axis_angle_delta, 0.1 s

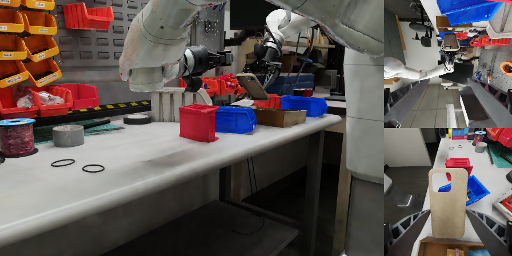R 419 -200 144, -1 65 -76, 100 -4 -4, 72. L 413 44 253, 1 -100 9, 100 1 0, 82. Camera -127 840 239, 61 -76 -20, -78 -63 0

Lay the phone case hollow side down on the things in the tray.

right position: 0.2 -2.9 -1.1; rotation: -1.00 0.07 -0.06 7.8; gripper: 5.8
left position: 0.0 0.0 0.0; rotation: -0.54 0.17 -0.82 0.1; gripper: 8.3
